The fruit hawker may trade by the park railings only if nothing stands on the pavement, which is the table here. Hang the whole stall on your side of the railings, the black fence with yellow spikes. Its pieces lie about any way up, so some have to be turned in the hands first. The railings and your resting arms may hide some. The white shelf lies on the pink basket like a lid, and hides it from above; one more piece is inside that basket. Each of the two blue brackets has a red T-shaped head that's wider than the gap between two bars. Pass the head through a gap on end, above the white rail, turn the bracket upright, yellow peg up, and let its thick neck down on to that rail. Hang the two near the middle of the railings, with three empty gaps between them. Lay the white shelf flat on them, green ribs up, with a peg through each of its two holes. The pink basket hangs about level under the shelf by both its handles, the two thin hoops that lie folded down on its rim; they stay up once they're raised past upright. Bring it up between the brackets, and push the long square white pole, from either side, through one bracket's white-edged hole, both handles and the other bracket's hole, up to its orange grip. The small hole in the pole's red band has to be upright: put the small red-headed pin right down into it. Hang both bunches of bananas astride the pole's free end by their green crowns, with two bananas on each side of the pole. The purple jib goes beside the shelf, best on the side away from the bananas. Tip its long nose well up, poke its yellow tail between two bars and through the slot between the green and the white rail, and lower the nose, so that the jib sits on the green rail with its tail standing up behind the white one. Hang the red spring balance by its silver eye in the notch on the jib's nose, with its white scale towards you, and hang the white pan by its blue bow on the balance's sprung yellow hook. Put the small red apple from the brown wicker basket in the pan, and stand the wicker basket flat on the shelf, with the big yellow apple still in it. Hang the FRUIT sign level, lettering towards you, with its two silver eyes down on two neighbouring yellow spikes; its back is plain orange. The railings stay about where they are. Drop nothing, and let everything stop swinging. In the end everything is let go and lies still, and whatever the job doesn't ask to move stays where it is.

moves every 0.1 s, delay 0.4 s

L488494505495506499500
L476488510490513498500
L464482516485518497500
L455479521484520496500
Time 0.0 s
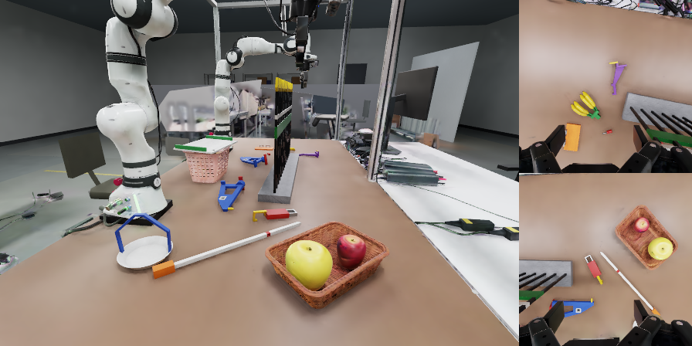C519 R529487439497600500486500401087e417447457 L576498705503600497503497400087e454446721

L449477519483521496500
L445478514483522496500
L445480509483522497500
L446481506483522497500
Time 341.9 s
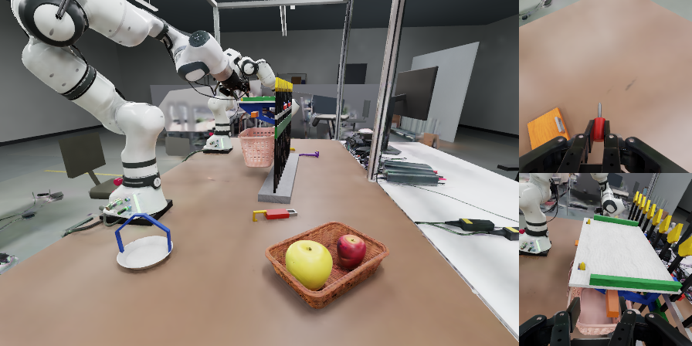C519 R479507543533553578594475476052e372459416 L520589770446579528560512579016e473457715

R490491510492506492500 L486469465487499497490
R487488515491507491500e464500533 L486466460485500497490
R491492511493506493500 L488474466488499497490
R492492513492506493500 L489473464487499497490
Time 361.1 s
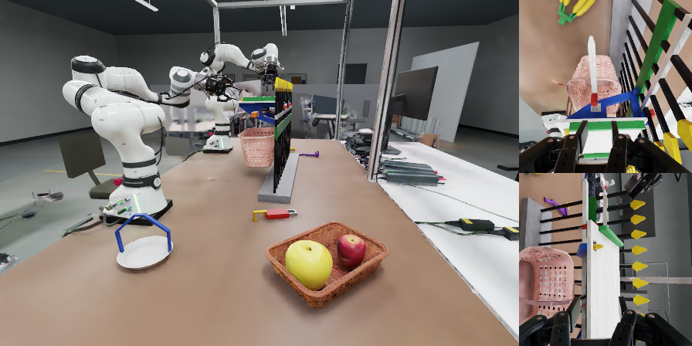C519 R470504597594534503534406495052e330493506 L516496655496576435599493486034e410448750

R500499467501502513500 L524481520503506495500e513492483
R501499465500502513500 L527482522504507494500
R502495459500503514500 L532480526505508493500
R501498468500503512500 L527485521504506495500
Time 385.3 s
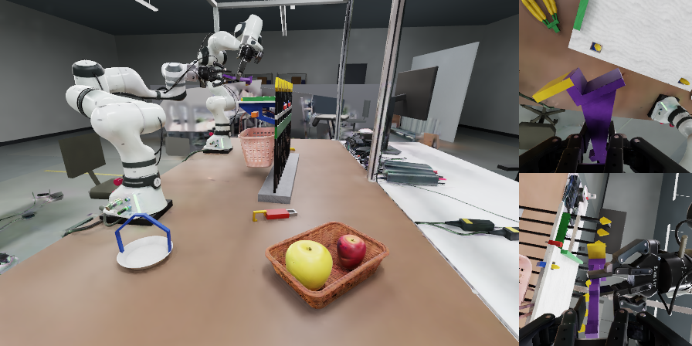C519 R459481615599508509506402521037e330499510 L467487619468591474523481404026e413443728

R499507508501498504500
R499507507501498504462
R499506506501499503462
R500504505501499503466
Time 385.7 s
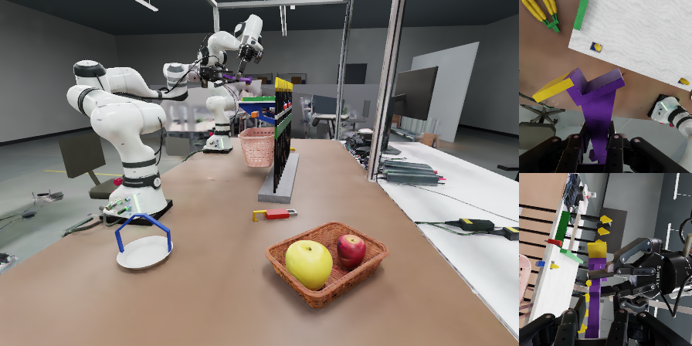C519 R461481615599508509506402521037e331499511 L467487619468591474523481404026e413443728

R500502503501499502476
R500501501501500501486
R500501501500500500487
R499501501500500500487
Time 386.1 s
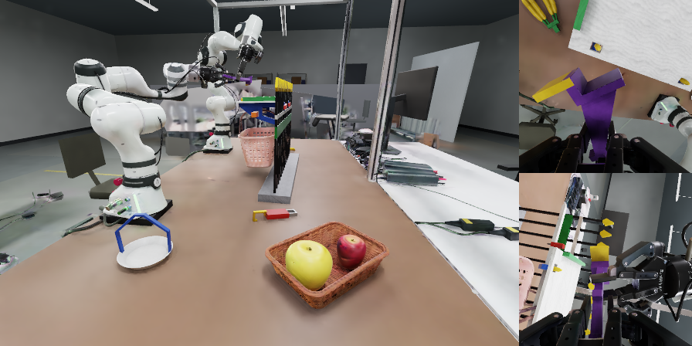C519 R460483616599511511508403521014e331498511 L467487619468591474523481404026e413443728

hold
hold
hold
hold
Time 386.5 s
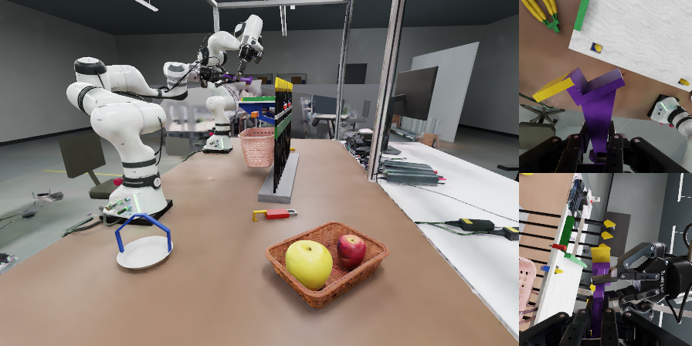C519 R461483616599512511509403521013e332497511 L467487619468591474523481405026e413443727

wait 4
L499500499500500500528
L499500499500500500528
L499500499500500500528
R501498498 L500500500501500500520
R503495495 L501501501501499500511
R504494494
R503494494
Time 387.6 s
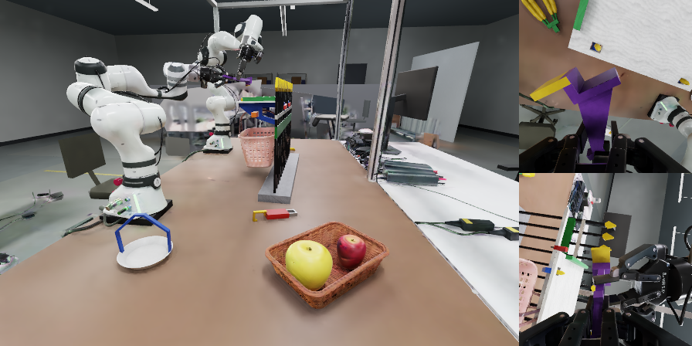C519 R460484618598513512510403521013e332497511 L467486619468591474523481405043e413443728

R501495495
R500496496
R499498497
R499499497
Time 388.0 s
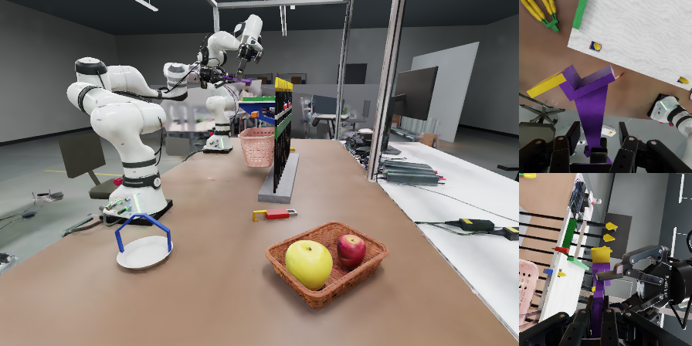C519 R460484617599513511510403521013e332497511 L467486619468591474522480405054e413443728

R499500498
R499500498
R499500498 L503494503
R499500498 L506488504
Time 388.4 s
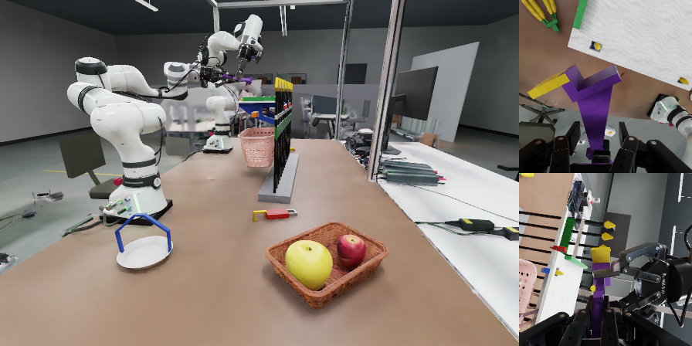C519 R461483617599512511510403520013e332497511 L467486619468591474523481405054e413443728

R499500498 L511472509
R499500498 L516458514
R499501498 L520447517
R500501498 L523443517
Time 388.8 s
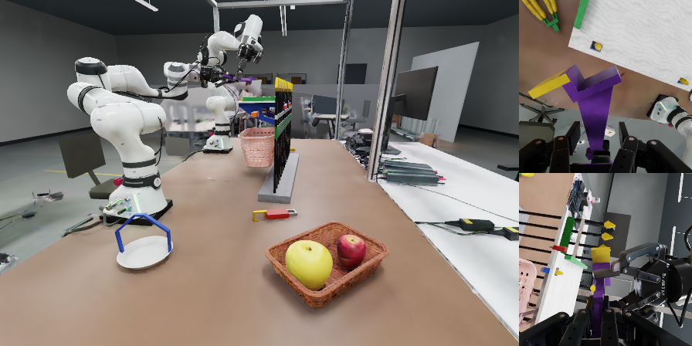C519 R461483617599512511509403521013e332497511 L467486618468591473524481405054e413443728

R500501498 L518459512
L512476506502502501500
L507491502503502501500
L504497501503502501500
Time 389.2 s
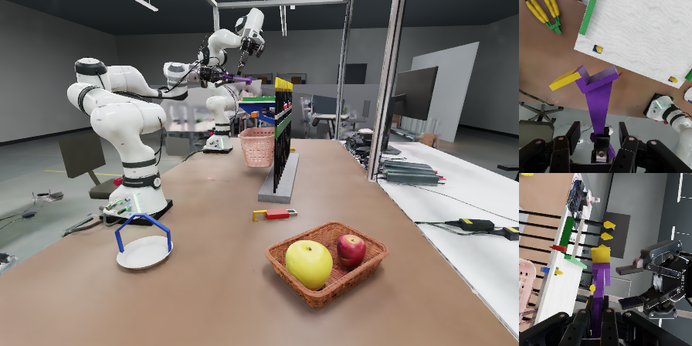C519 R460483617599512511509403521013e332497511 L470475622469591472524479405054e415442727

L503499502503502501500
L502498502
L501498502
L501498501
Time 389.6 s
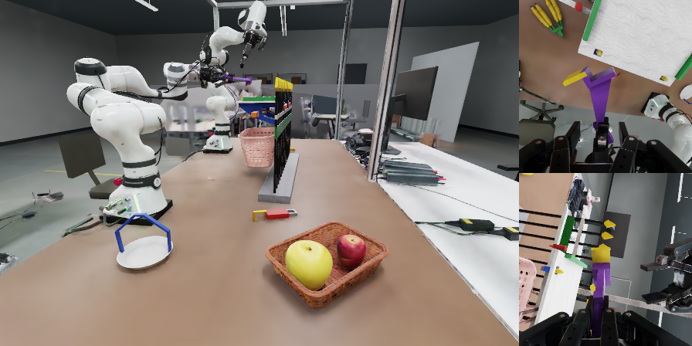C519 R460483616599512511509403521013e331497511 L473468624468591472524479405054e418442725

hold
hold
hold
hold
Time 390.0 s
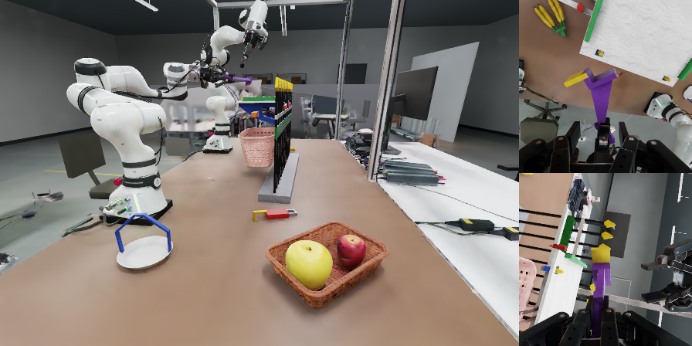C519 R460483616599512511509403521013e331497511 L474467624467591474523481405054e420442724

hold
R497491488504502502490 L506497510501497499500
R494483476507503504490 L513493521502495498500
R491476466510505505490 L519489530502493498500
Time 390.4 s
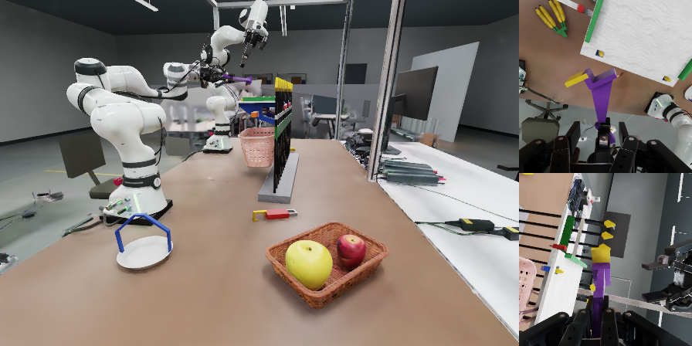C519 R460483616599512511509403521013e331497510 L474467624467591475523482404054e420442724

R491483472508503505490 L516490526501494498500
R492489471510504508490 L517488530502493498500
R495492468513505510490 L518488533503491498500
R497492467514505511490 L519488535503491498500
R498493467515506512490 L521487538504489497500
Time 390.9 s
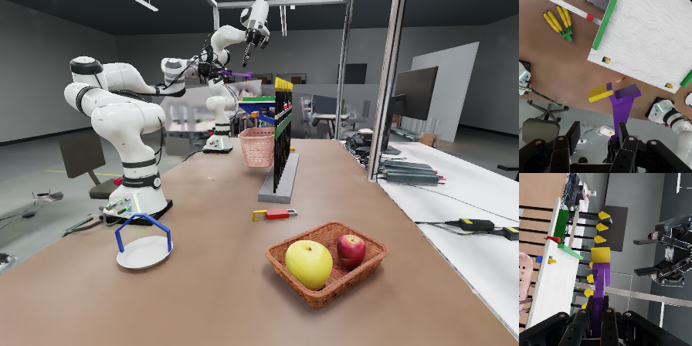C519 R459476610599511507510402516013e330496508 L478466629470592476526483405054e420442724

R499495468516506513490 L522487540504488497500
R500498472516506513490 L520487538504488497500
R501500474516506512490 L520488539504488498500
R502501475516507512490 L520488540504488498500
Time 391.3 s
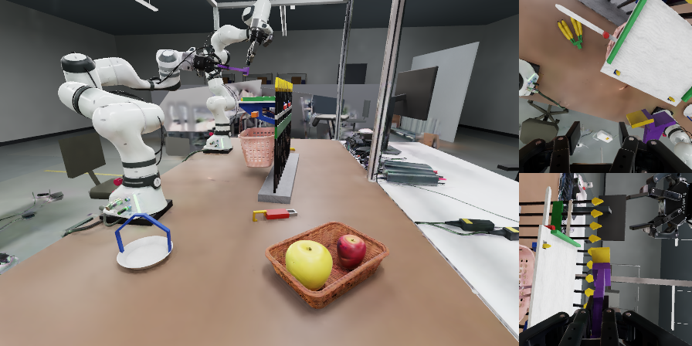C519 R457471599599516502516401504013e327494502 L484463638473594477533486407054e420442725

R503502477515506512490 L519490538504489498500
R504503475517508513490 L512493526502492499500
R506503472519509514490 L505495514501496499500
R507505471521511516490 L500498505
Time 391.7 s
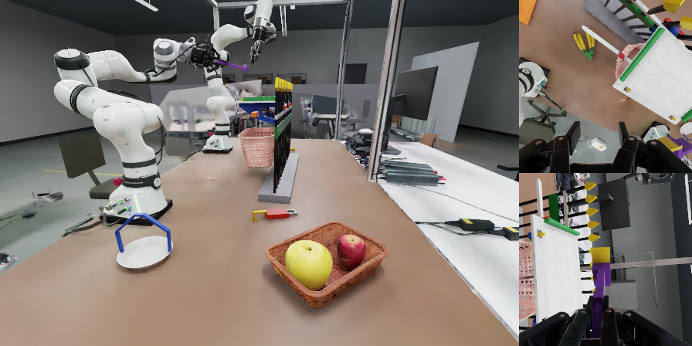C519 R457467587596527496526404486013e326490498 L492459651479596479545490411054e420442726

R509505471522512516490 L499499502
R510507473522512516490 L499500501
R511508476521512516490
R513509478521513516490
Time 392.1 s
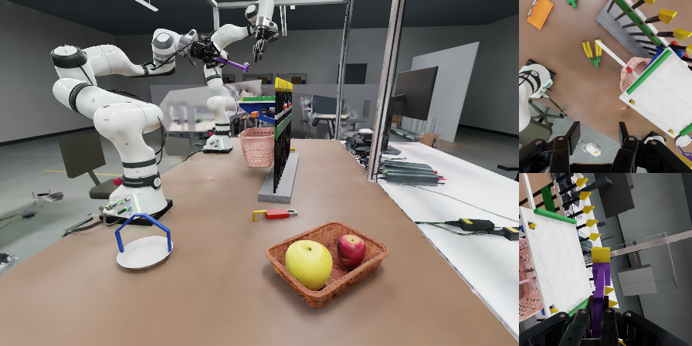C519 R459466576592538490533411467013e327487496 L495457657481596480550492414054e420442726

R515509479520513516490
R517509481520514516490
R518509482520515516490
R519510484519515517490
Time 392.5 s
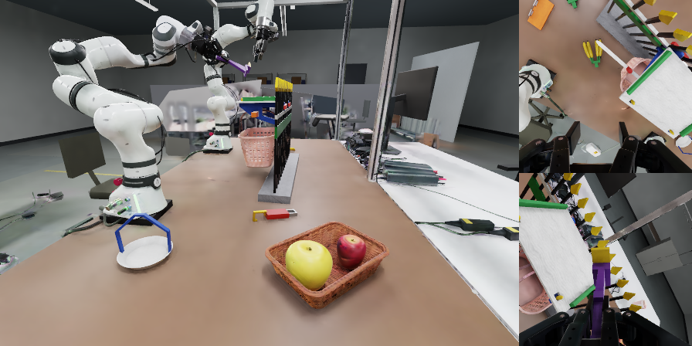C519 R462468564584553486538426445013e329483495 L495457657481596480551492414054e420442726

R520511485519515517490
R521512485518516517490
R522513486518516517490
R523515486517516517490
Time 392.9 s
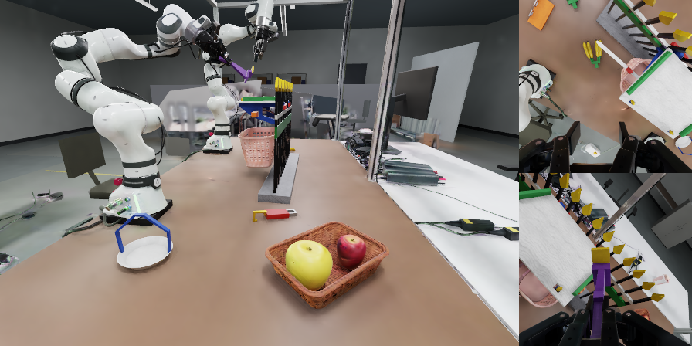C519 R466472554572567483537443427013e333477496 L495457658482596480551492414054e419442726

R523516486517516517490
R524518486517516517490
R525519486516517517490
R526522486516517517490
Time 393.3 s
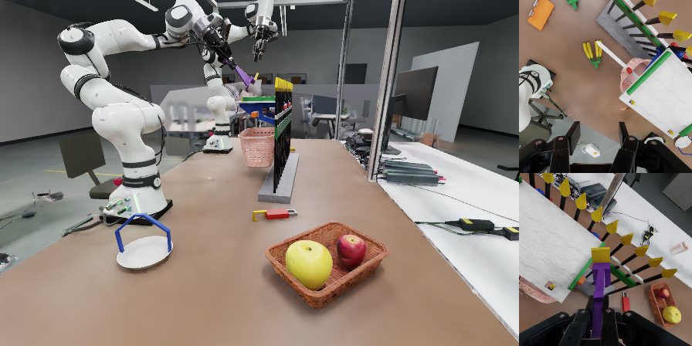C519 R472477545557580483529461413013e340471498 L495457658482596480551492414054e419442726

R526523487515517517490
R520516495512511513490
R520517496511511513490
R520520496511512513490
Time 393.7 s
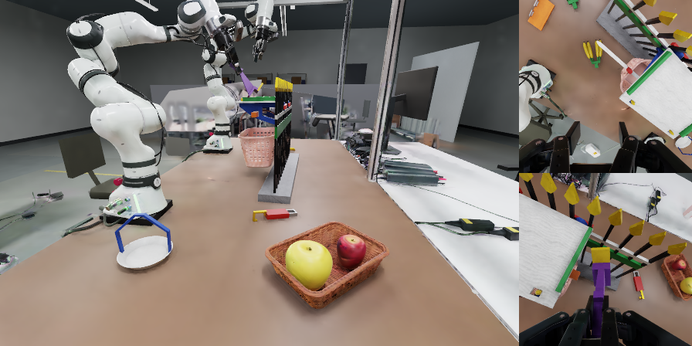C519 R478484537542589485518475405013e348466499 L495457658482596480551492414054e419442726

R517517499509510511490
R520520496509511512490
R520522494509511512490
R520522494509511512490e540481490
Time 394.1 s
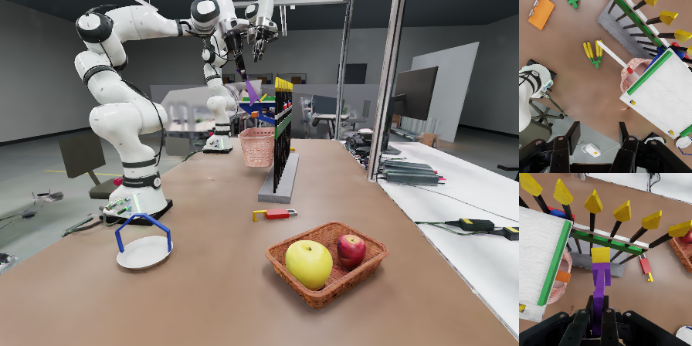C519 R484491530527596489506486401013e357460499 L495457658482596480551492414054e419442726

R519520496509509511490e537483488
R517517499508508509490
R514514501507506508490
R512510503505505506490
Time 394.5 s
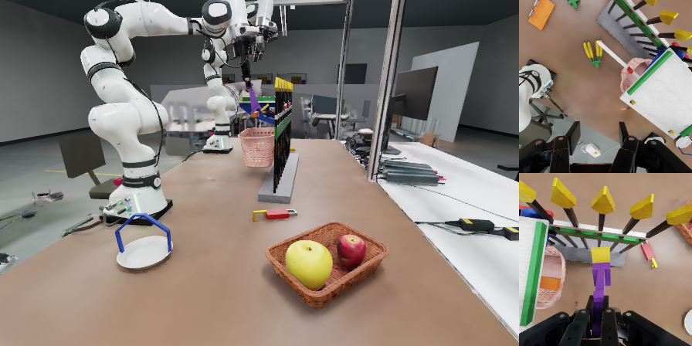C519 R489499524515599491495492400013e365456498 L495457658482596480551492414054e419442726

R510507504504504504490
R509504505504503503490
R509502505503503503490
R509502504503503503490
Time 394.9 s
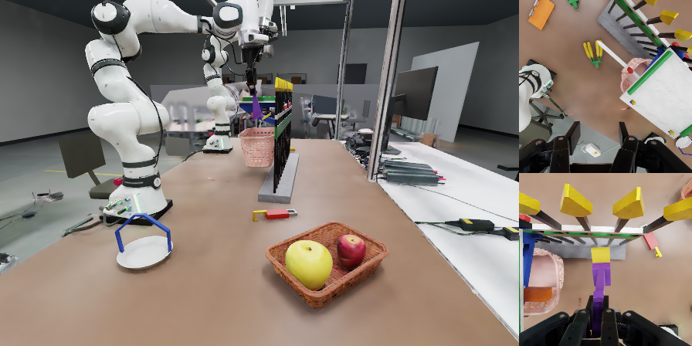C519 R493507519504600497486497401012e374452496 L495457658482596480551492414054e419442726

R509502504503503503490
R509501504503502502490
R508499505503501501490
R507497507
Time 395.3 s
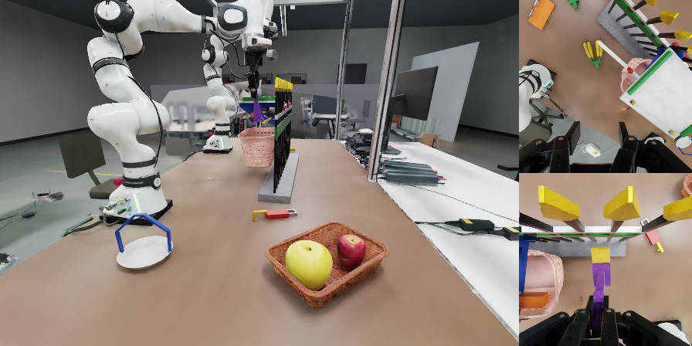C519 R494509518501600498483498401012e377451495 L495457658482596480551492414054e419442726

R506496508
R506495508
R506495509
R506495509
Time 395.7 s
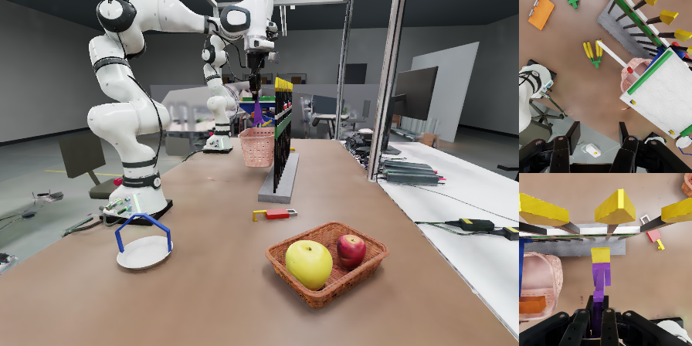C519 R495511517498600499481499402012e379450494 L495457658482596480551492414054e419442726

R505495508
R504497506
R502498504
R501500502
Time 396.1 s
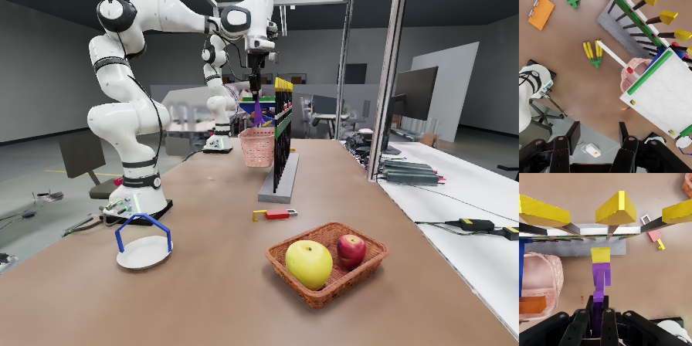C519 R495510518498600499481499402012e379450494 L495457658482596480551492414054e419442726

hold
hold
hold
hold
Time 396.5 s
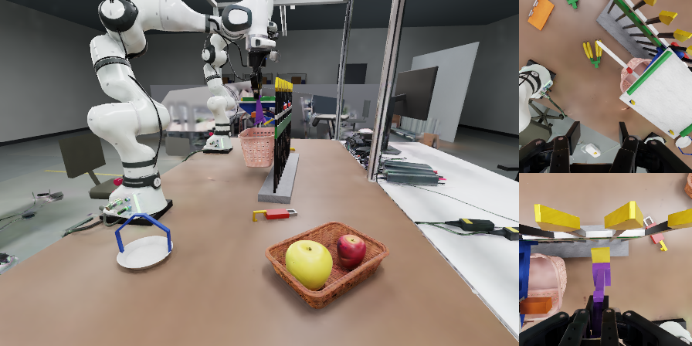C519 R496509519499600501481500402012e380450494 L495457658482596480551492414054e419442726

hold
R502500499
R504501498
R506501498
R508501497499501500490
R510501497
R510501497
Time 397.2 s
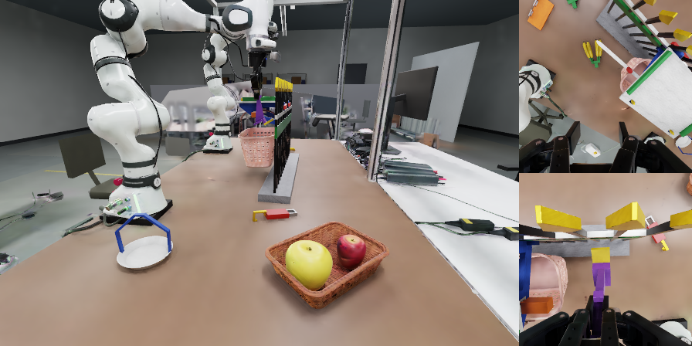C519 R497510519499600501481501402012e381450494 L495457658482596480551492414054e419442726

R508501497
R506500497
R505500497
R505500497
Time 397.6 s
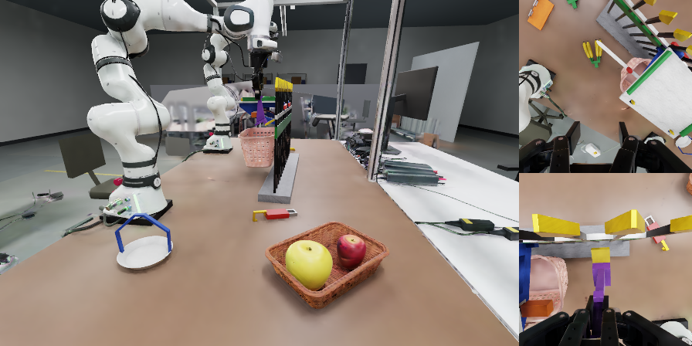C519 R498510519498600501480501402012e382450494 L495457658482596480551492414054e419442726

R504500496
R504500497
R504500498
R503500499
